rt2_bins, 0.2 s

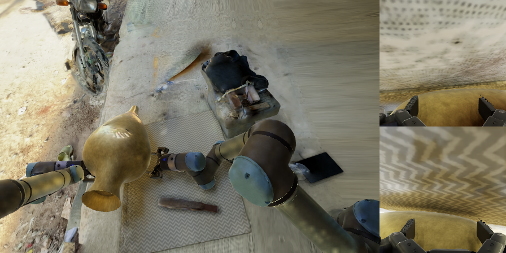R 502 198 51, 47 73 -50, -88 45 -17, 88. L 562 423 44, 1 -89 -46, 99 -4 9, 87. Camera -9 -1 925, 60 -4 -80, -25 -96 -14

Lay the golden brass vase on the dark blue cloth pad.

0 129 129 127 128 128 128 0 128 126 128 128 128 128 2
